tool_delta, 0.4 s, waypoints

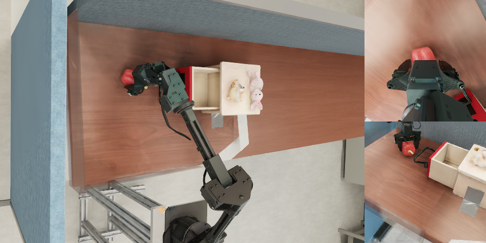R 347 732 65, 0 100 3, 63 -2 78, 52. Camera 762, 55 83 -5, 83 -55 0

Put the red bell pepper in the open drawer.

R498498509501499500460
